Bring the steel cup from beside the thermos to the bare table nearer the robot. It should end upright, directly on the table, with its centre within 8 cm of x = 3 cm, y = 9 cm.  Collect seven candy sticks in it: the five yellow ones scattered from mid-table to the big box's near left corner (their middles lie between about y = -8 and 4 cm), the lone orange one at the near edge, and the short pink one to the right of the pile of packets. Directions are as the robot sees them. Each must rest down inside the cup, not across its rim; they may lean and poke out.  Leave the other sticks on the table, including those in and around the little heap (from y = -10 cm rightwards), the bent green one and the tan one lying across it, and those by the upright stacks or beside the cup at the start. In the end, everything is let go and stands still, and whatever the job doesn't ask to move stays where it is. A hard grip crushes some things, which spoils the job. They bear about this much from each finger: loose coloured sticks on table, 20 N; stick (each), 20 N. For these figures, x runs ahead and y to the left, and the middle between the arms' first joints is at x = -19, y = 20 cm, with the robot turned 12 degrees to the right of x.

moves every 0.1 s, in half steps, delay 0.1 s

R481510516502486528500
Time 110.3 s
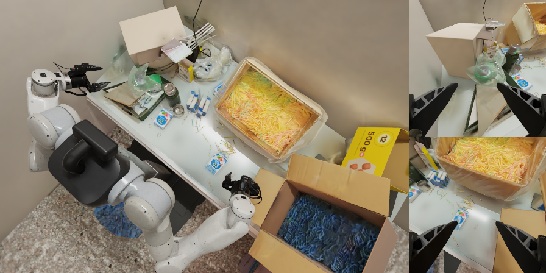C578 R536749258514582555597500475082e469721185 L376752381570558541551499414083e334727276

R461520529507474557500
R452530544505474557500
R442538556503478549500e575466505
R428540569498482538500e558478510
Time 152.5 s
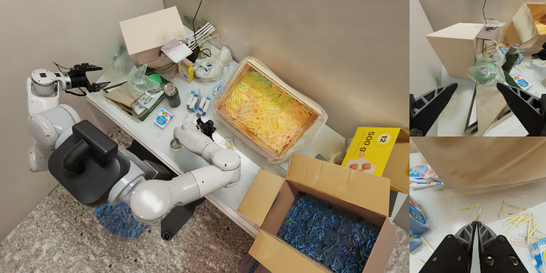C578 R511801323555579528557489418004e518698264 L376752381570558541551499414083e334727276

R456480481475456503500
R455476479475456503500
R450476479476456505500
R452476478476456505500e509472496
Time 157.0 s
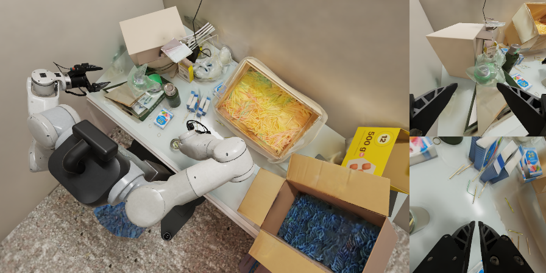C578 R497796314513592538594476524010e522671266 L376752381570558541551499414083e334727276

R598540536540544510500
R579536536539544508500
R565528536539544508500e505576454
R543522531540544510500e499578456
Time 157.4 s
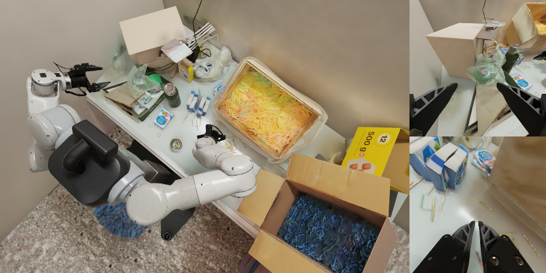C578 R514802322523578558597481487010e525683256 L376752381570558541551499414083e334727276

R535520523542546509500
R517518518543544511500
R512516512540542510500
R504512505520524506500
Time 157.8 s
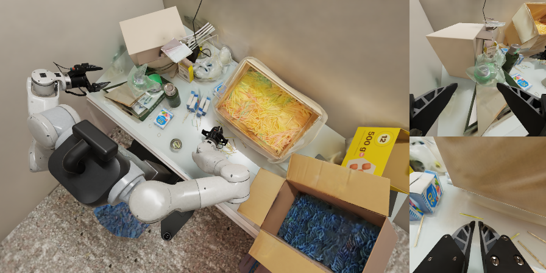C578 R520803327540560570588497452010e523696251 L376752381570558541551499414083e334727276

R496510500504506503500
R498502501e500506491
Re500506491
hold
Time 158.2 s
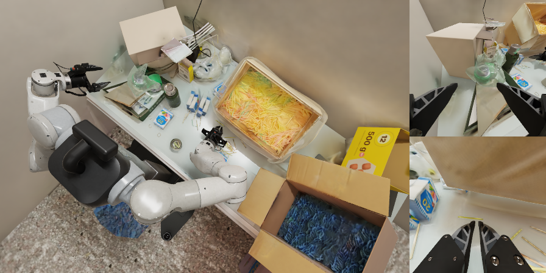C578 R520804327541559569586499449010e522700251 L376752381570558541551499414083e334727276

hold
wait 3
R518502525511500495500
R536502549521500488500
R530510541515500491500
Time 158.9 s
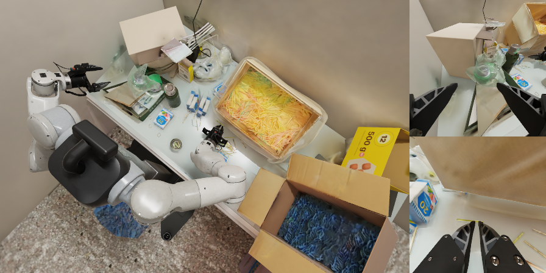C578 R524804332543552574586500450010e521702251 L376752381570558541551499414083e334727276

R515518522e487528501
R506518508e490520493
R501514502
R492508488
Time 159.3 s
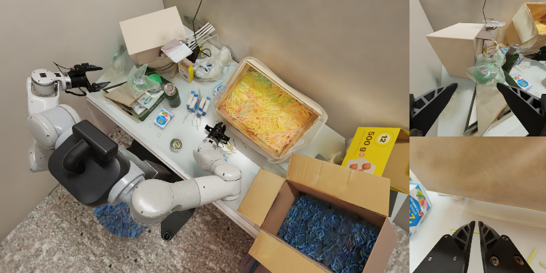C578 R526808335544550575586499449010e519707252 L376752381570558541551499414083e334727276

R484502481
R478502466
R475502461
R473504457e503508463
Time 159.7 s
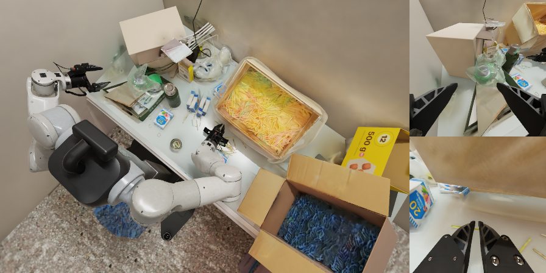C578 R522807330544549575586499449010e519707249 L376752381570558541551499414083e334727276

R473504457e501510460
R474504455
R471504456
R471504456
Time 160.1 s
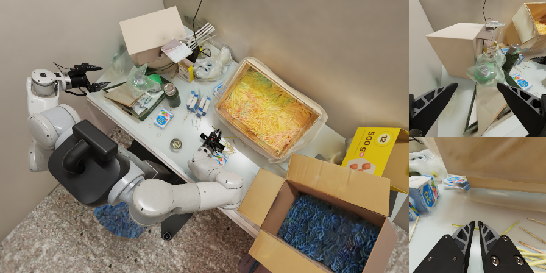C578 R518807322544549575586499449010e519708243 L376752381570558541551499414083e334727276

R473504455e498508463
R484498475e499504465
R496492491
R496490500496472500512
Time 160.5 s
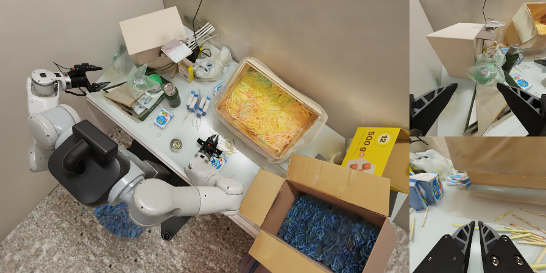C578 R515807316544550575586499450010e520707238 L376752381570558541551499414083e334727276

R496490502494444501512
R508492494491436500507
R509490496492436497500e516454459
R512492497492436497500e510468469
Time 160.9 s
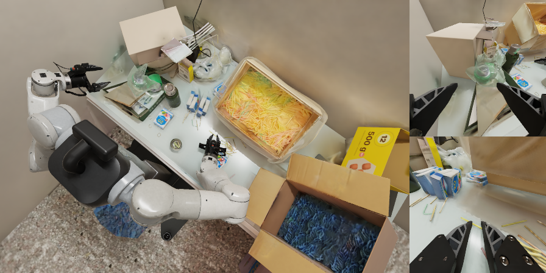C578 R512806316507555583600499493021e523700233 L376752381570558541551499414083e334727276

R512494497492436497500
R513494500492436497500
R513498499492436497500
R512498501496462497500
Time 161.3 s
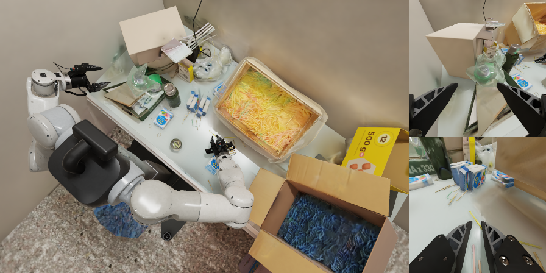C578 R511806314468560573592501540021e525696232 L376752381570558541551499414083e334727276

R513498505501490497500e498504501
Re498506490
hold
hold
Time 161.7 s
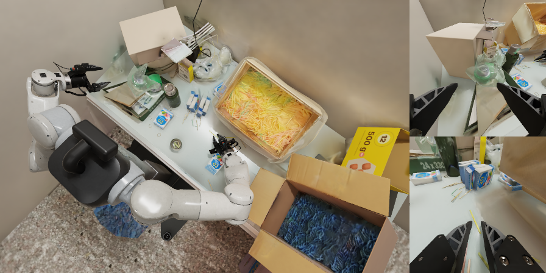C578 R513805315465560572590499544021e525696234 L376752381570558541551499414083e334727276

hold
hold
hold
R500506504
R502514508
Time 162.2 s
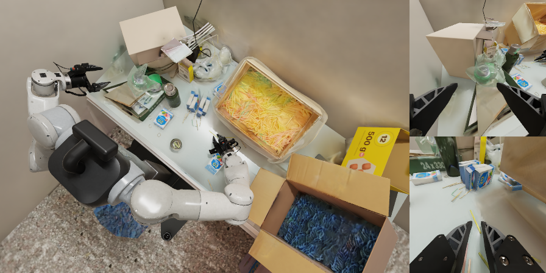C578 R513806315465560572590499544021e525697234 L376752381570558541551499414083e334727276

R498516505
R498512501
R497508499498500501484
R498504501498500501484
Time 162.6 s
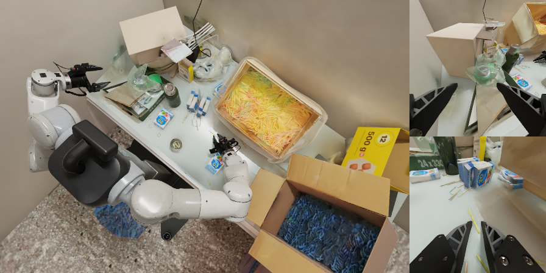C578 R513808316465560572590499544014e524698236 L376752381570558541551499414083e334727276

R499504498499500498492
R501504497
R496492495
R489482494
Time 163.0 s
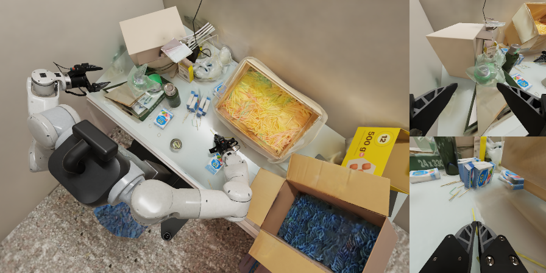C578 R513808316466560572590499544003e524697235 L376752381570558541551499414083e334727276

R475470494
R464464495
R474476497
R487488501
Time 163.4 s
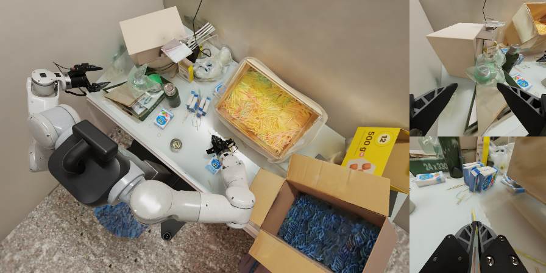C578 R508802314465560572590499544003e525694232 L376752381570558541551499414083e334727276

R498498501
hold
hold
R492480497485502496500
R481458493471504489500
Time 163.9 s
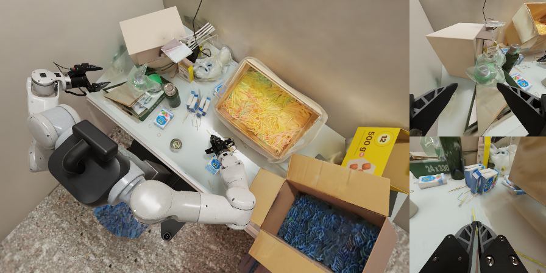C578 R507802313467565568590500543003e526691230 L376752381570558541551499414083e334727276

R452436496469502486500
R427438490471502485500
R410448482470500488500
R406456478469500490500
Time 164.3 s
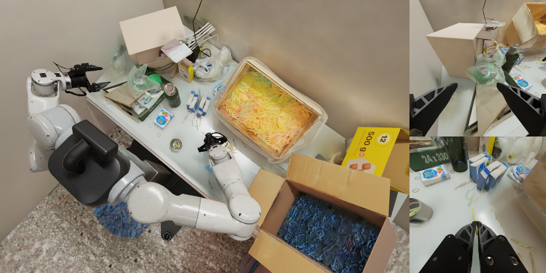C578 R496792309477583551592500540003e527683226 L376752381570558541551499414083e334727276

R404460479468502488500e501506517
R402462480469500486500e502520537
R397466478468500488500
R398468475468500488500
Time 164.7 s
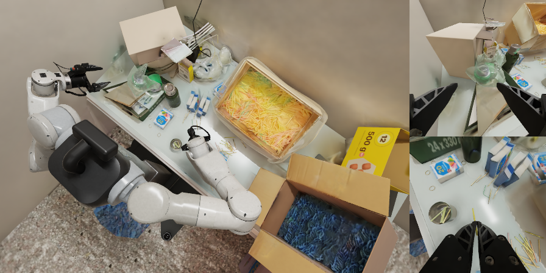C578 R479786304488595529593500537003e527684234 L376752381570558541551499414083e334727276

R406472478468500488500
R409478476468498488500
R431492484468500488500
R450506488467500487500e462496631
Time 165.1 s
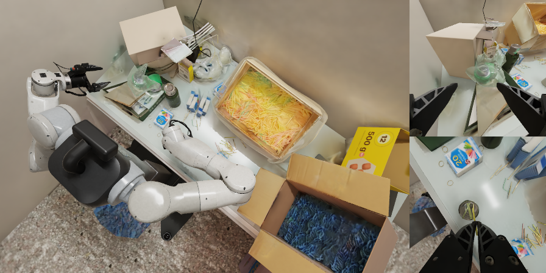C578 R462782298497600504593501536003e524689253 L376752381570558541551499414083e334727276

R478526499482500491500e471496584
R499538507
R503542496
R497538495
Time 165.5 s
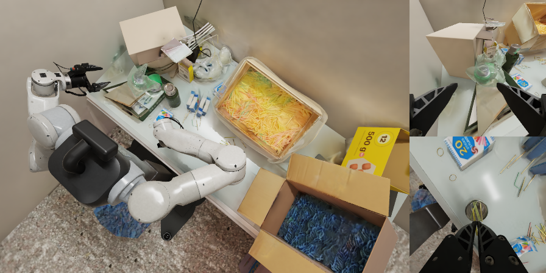C578 R460788298502600497593499536003e520690266 L376752381570558541551499414083e334727276

R496528495
R496520497e494496516
R497510499e496490515
R504502503
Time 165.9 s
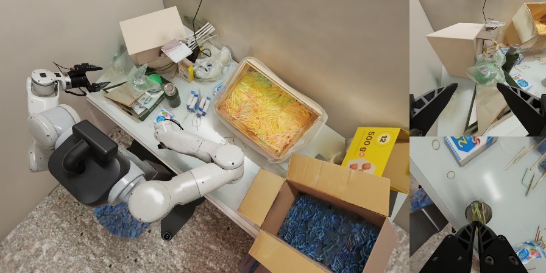C578 R459792298501600497593500536003e519692267 L376752381570558541551499414083e334727276

R501500502
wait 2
R500500500500500500507
R500500500500500500507
R500486500500500500505
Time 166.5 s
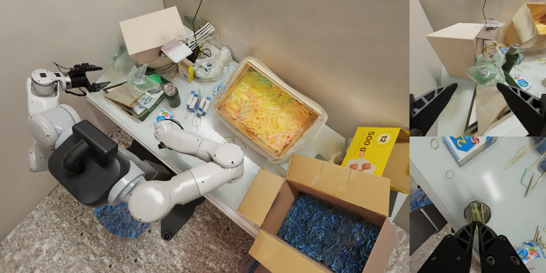C578 R459792298501600497593500536009e520690267 L376752381570558541551499414083e334727276

R500472500
R519470480513502505509e528468452
R540476457524502509509e546466390
R561494418525502510505
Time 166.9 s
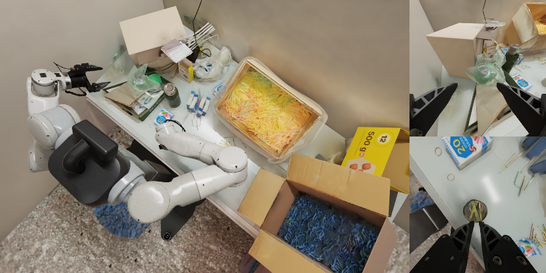C578 R464787295499600506594499535017e523686255 L376752381570558541551499414083e334727276

R571508403525502510500
R578520388523504511500
R577522391525504510500
R581522389525504510500e390478242
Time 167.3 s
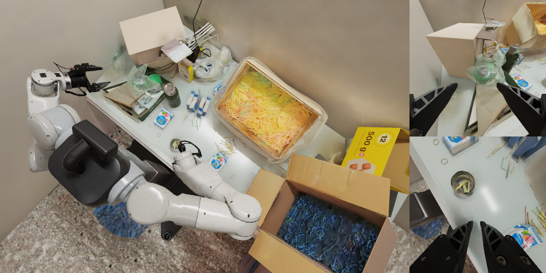C578 R479790278492596526594498535018e521680215 L376752381570558541551499414083e334727276

R587524384527504511500e346488256
R599528372527506511500e339482308
R603532366527506510500e372478379
R592540384521506508500
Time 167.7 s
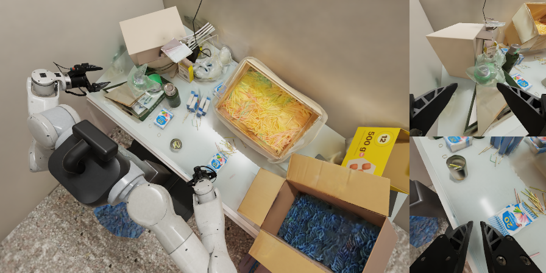C578 R495794257484587546594500534018e503677183 L376752381570558541551499414083e334727276

R576540413523504507500
R551544434524504509500
R536546454524504509500
R519540475524502509500e632518641
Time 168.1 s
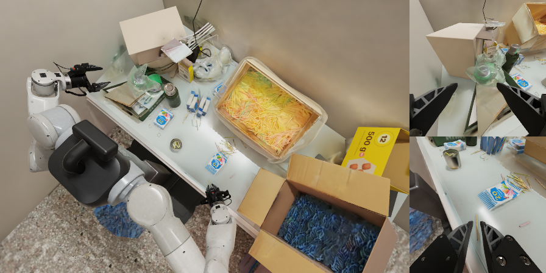C578 R506801246480575563595499532018e505678187 L376752381570558541551499414083e334727276

R511536481524500509500e640538691
R502524475510496507500e577534627
R481524474499498507500e522526547
R490510487
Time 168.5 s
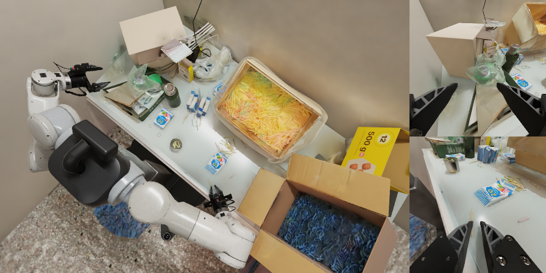C578 R507805244477567571595499532018e521683206 L376752381570558541551499414083e334727276

hold
hold
hold
R498506501
R494512501
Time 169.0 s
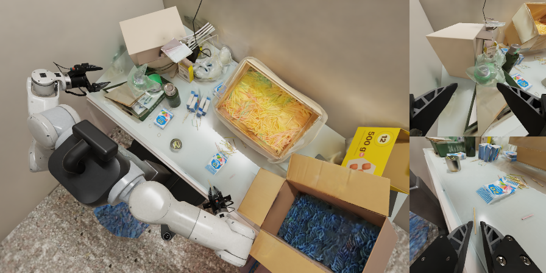C578 R507806244477567571595499531018e521684207 L376752381570558541551499414083e334727276

R493512499
R495510498e495506489
R499504498e492500482
R501502497
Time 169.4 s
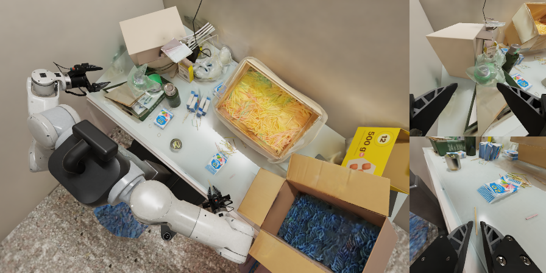C578 R506808244477566571595499531018e521686208 L376752381570558541551499414083e334727276

hold
hold
hold
hold
R499502498497500499487
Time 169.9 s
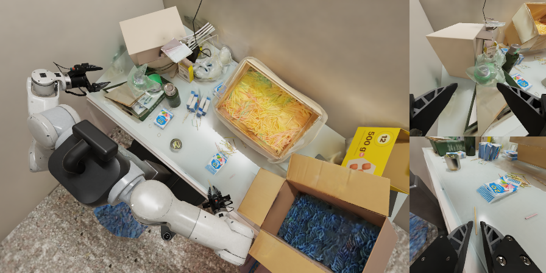C578 R507808244477566571595499531018e521686207 L376752381570558541551499414083e334727276

R499504498497500499487
R502502499499500498493
R504502498
R501492502
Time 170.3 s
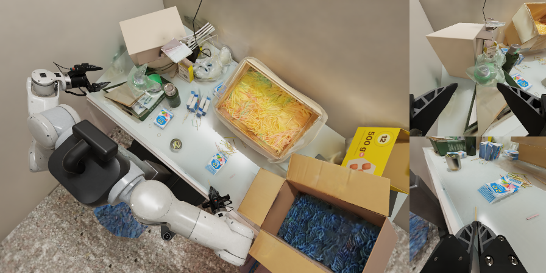C578 R506808244477567571595499532002e520684205 L376752381570558541551499414083e334727276

R497480508e479476455
R484468523e468468437
R481462535
R488474530
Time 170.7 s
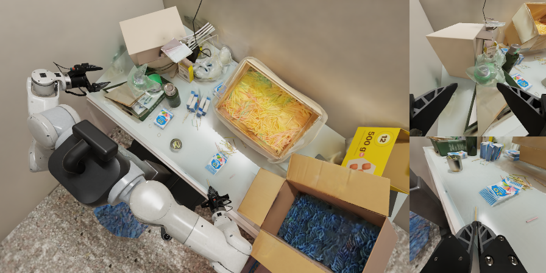C578 R503803246477568570595500532002e516681198 L376752381570558541551499414083e334727276

R499488516
R500498504
hold
hold
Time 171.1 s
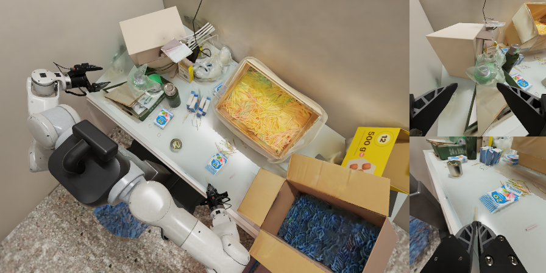C578 R503802248477567571595499532002e512679193 L376752381570558541551499414083e334727276

R483490521487496495500
R468480539475492490500
R457456578478494486500
R447452589477492484500
R437450591478490486500
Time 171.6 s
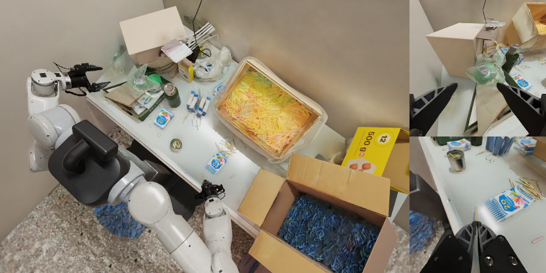C578 R495798257481583553593498537002e507676187 L376752381570558541551499414083e334727276

R435452588476490487500
R434454586474488488500
R432454587476486487500
R433454584476486487500
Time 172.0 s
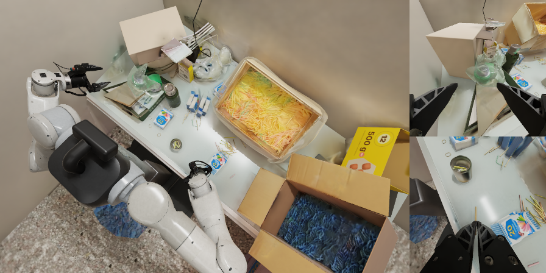C578 R483790273488593533590496542002e515679200 L376752381570558541551499414083e334727276

R433456582474486488500
R435456583474486486500e547548677
R433458582474486486500e519556681
R431470583474488488500
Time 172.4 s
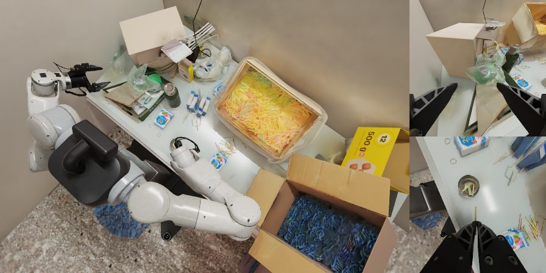C578 R471782287496599512587498550002e525684234 L376752381570558541551499414083e334727276

R436478585474488486500e470510710
R452500567471488485500e454488694
R477520550474488481500e442476660
R498538523485494487500
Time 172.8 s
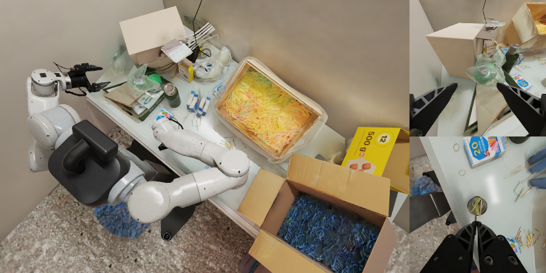C578 R460781299505600492583501556002e521688265 L376752381570558541551499414083e334727276

R504544509496498495500
R502544495
R499540494e487496524
R497530495e485476534
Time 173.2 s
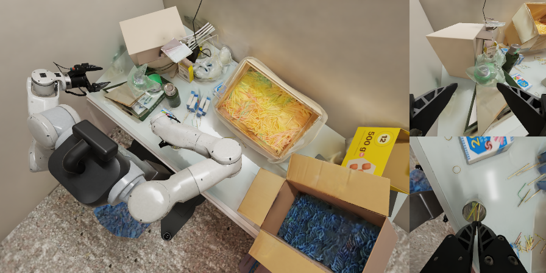C578 R460790300505599490582501557002e517689273 L376752381570558541551499414083e334727276

R507518501
R504508500
Re497494508
Re496494506
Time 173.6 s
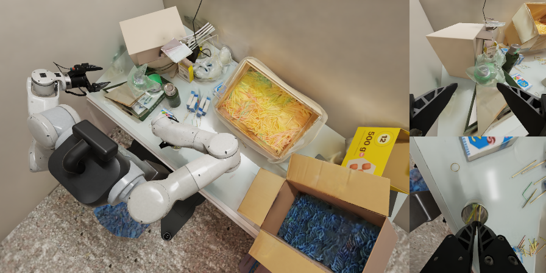C578 R461792300507599490582500557002e515687276 L376752381570558541551499414083e334727276

hold
hold
hold
R502502499500500500508
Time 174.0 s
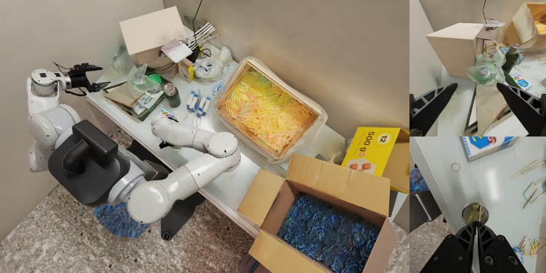C578 R461792300507599490582500557002e515686277 L376752381570558541551499414083e334727276

R502500499500500500508
R500486500500500500506e492462521
R500472500e490442527
R530470488515516495509
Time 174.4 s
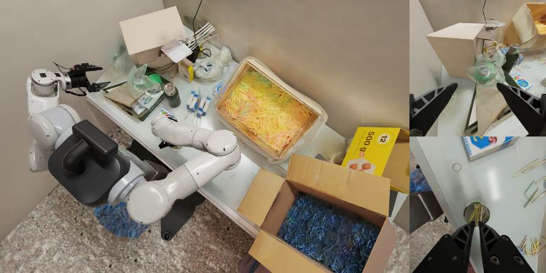C578 R461789300506599490582501557010e516682275 L376752381570558541551499414083e334727276

R553478471526534494508
R576494440529540495505
R591508431531540495500
R598518417527542496500
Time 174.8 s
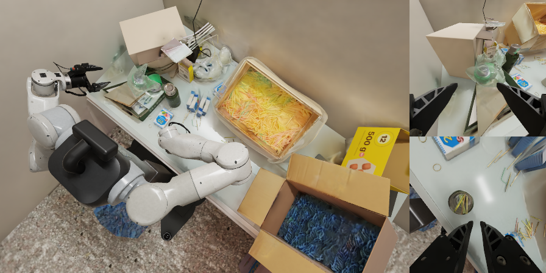C578 R476788292511599510594487532018e523677257 L376752381570558541551499414083e334727276

R597520419528542498500
R597522419530544497500e502510301
R597522419529544495500e473512296
R594526414528544498500
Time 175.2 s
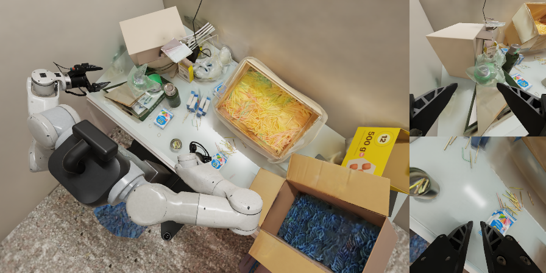C578 R497791278519594528598480498018e525678222 L376752381570558541551499414083e334727276

R598526417528544498500
R604524420529544495500
R607524426529544495500
R599532438529544495500
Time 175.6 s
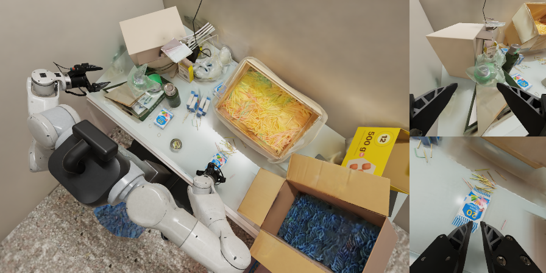C578 R517796264531586541592483464018e515679197 L376752381570558541551499414083e334727276

R591536453530544493500e529502537
R567538473528540494500e561512588
R541540483527538496500
R523534493527538496500
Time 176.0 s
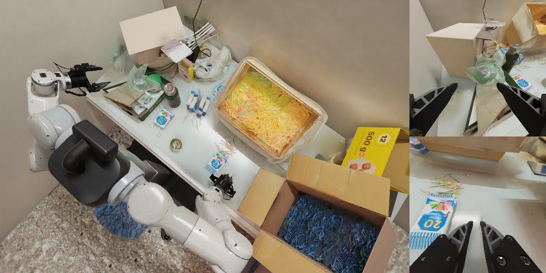C578 R532802259549573547575492434018e519682203 L376752381570558541551499414083e334727276

R512530497527540496500
R500518500515522499500
R494510496e496514495
Re493502486
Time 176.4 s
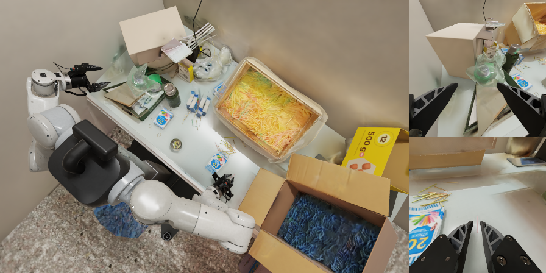C578 R534805259558567546562500422018e523689214 L376752381570558541551499414083e334727276

hold
hold
hold
hold
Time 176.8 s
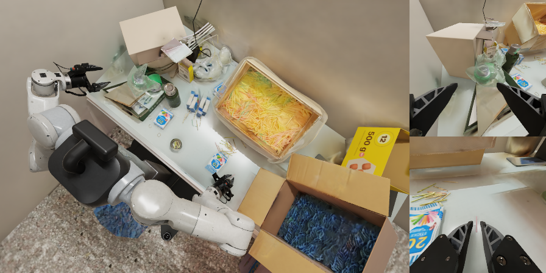C578 R534805259558567546562500422018e522689213 L376752381570558541551499414083e334727276

hold
R500508500
R503514501
R503512501
R500508500e494508487
R500504500e492506482
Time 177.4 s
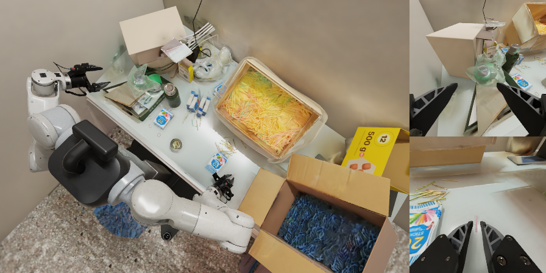C578 R534808259558567546563500422018e522690214 L376752381570558541551499414083e334727276

R501502497
R501502497
R501502497
R501502497
